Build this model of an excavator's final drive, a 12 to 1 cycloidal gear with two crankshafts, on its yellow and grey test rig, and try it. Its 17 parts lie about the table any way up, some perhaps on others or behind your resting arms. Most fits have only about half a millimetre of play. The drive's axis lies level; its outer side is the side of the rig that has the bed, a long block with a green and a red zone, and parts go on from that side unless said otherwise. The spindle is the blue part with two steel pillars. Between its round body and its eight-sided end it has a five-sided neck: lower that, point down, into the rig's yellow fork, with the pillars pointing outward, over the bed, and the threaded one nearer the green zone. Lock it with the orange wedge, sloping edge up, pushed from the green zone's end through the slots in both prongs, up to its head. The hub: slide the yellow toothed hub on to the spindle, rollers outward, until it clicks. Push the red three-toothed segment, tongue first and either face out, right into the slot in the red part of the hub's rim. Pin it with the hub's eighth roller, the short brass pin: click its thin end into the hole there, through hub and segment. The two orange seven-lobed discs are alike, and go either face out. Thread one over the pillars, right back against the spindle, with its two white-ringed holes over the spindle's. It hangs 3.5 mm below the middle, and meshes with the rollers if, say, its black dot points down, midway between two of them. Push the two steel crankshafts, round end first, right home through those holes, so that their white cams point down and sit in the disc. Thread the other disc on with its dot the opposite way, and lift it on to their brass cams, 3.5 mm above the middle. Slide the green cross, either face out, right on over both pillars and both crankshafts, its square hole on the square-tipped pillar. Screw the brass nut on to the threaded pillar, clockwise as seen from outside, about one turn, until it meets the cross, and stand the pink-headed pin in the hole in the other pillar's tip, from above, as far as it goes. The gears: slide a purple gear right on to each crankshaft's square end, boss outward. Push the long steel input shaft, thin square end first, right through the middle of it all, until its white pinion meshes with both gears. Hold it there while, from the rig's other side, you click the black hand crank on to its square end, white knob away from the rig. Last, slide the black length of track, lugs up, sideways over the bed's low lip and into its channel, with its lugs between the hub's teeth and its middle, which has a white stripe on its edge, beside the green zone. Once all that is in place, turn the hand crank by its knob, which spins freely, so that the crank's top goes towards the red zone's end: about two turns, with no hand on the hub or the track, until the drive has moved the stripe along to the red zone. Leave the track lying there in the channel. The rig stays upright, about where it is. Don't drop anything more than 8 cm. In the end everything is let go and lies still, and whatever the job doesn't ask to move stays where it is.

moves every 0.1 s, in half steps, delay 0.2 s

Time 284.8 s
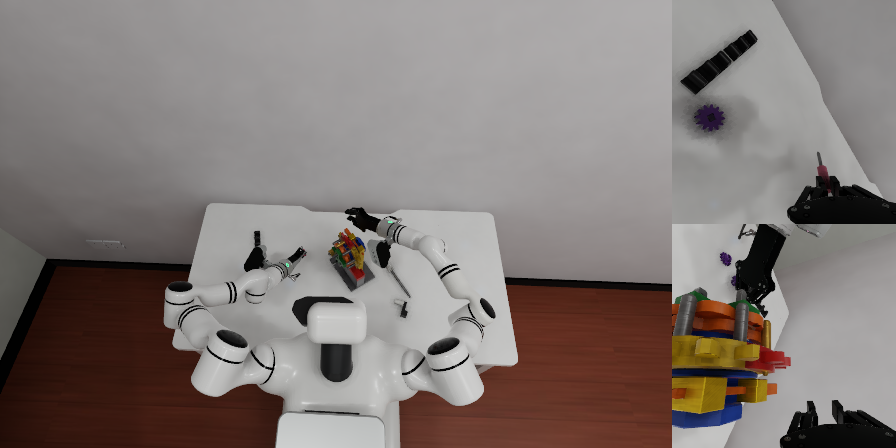C560 R502783420429540558475409533023e581749323 L463821402531569565548430552011e397732331

L497482472481478485490e526412559
L503474479482480487490
L505476475480480488490
L508476476481480489490
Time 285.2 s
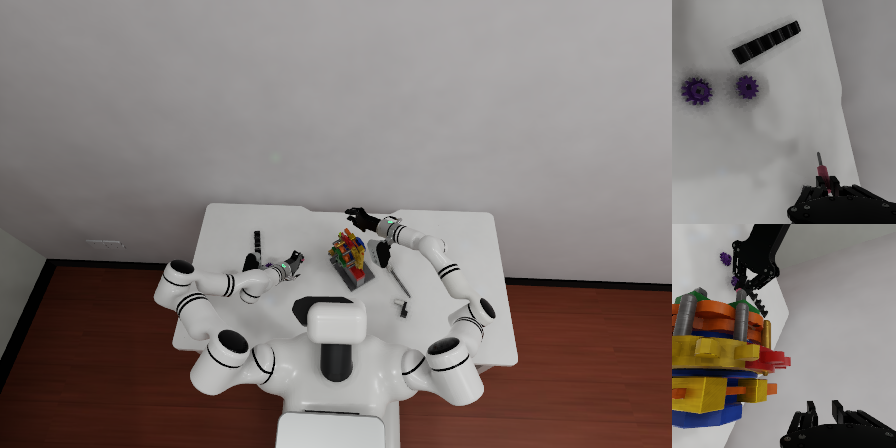C560 R502783420429540558475409533023e581749323 L461818395530575559527434570011e402717340

L511476477481480489490
L515476477481478489490
L516478474481478489490
L521480471483478489490
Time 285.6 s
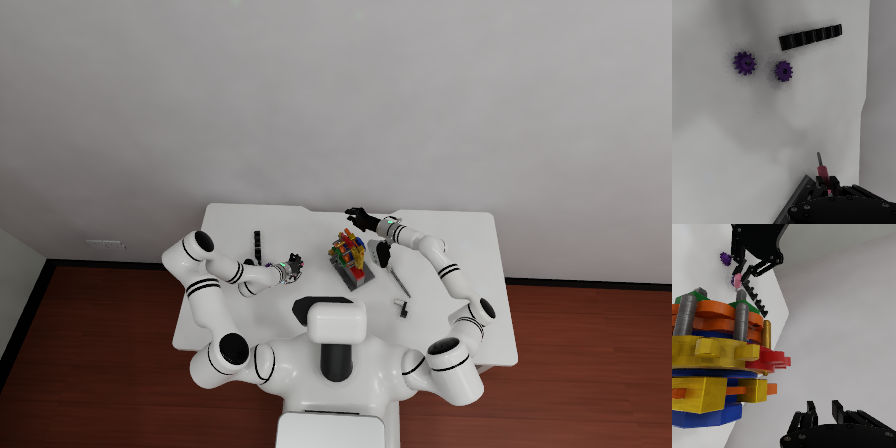C560 R502783420429540558475409533023e581749323 L461815390527581553507444582011e414701348

L521482471481476489490
L524482472482476491490e589446497
L525480474484476490490
L526480471482474491490
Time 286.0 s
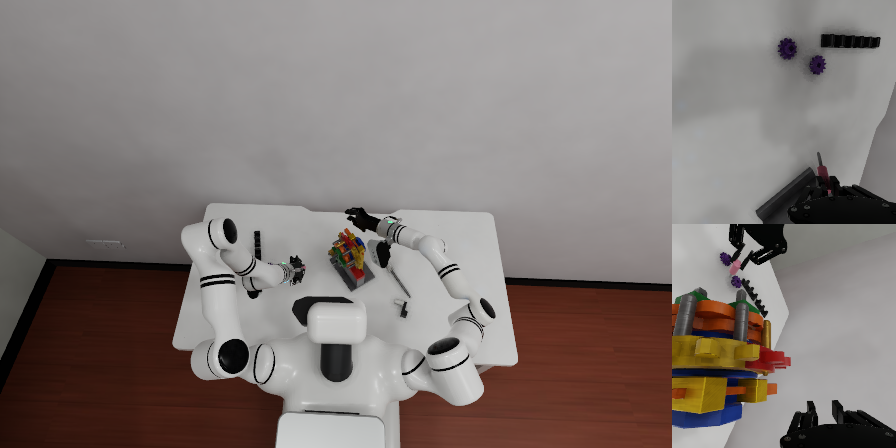C560 R502783420429540558475409533023e581749323 L464811384524585546484457589011e430689350

L525480474483472493490e583456478
L531478477486476494490
L531480477487474491490
L529478483488472490490
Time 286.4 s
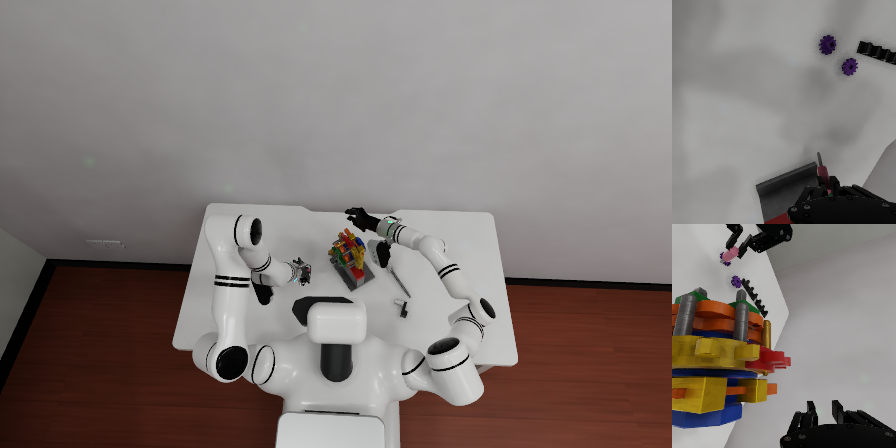C560 R502783420429540558475409533023e581749323 L470807379521590539458472586011e446679346

L531476486490474489490
L535470493494474488490
L538468496496474484490
L542464503502474481490
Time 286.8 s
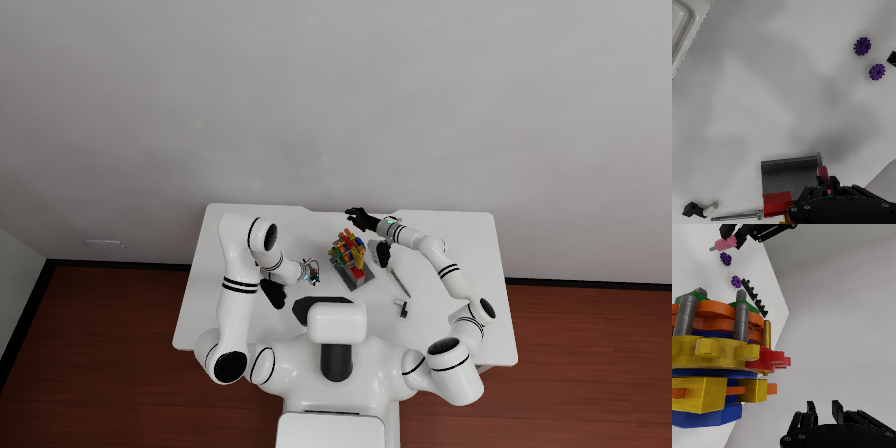C560 R502783420429540558475409533023e581749323 L476802376521591537437483576011e454673341

L547458509503474480490e536478468
L554454517510476479490
L555452524514480479490
L554452522514478479490
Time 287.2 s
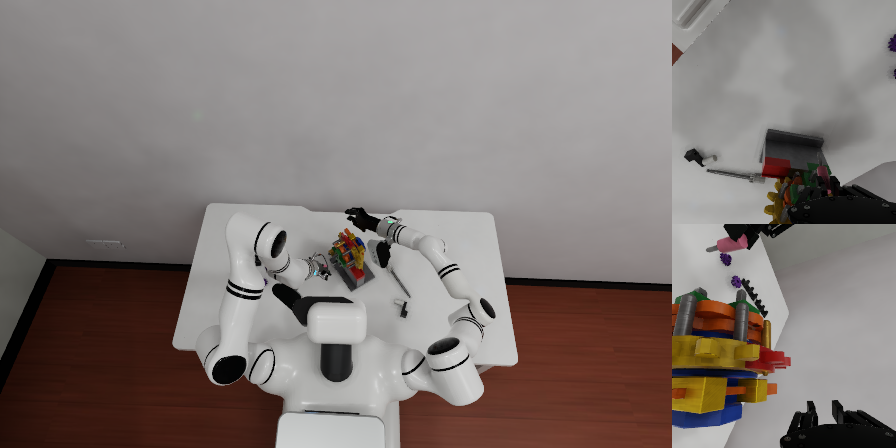C560 R502783420429540558475409533023e581749323 L486793379526586544421492561011e462669335

L555452524516478478490e586500436
L533480512511490490490
L512506501
L501516502502498499490
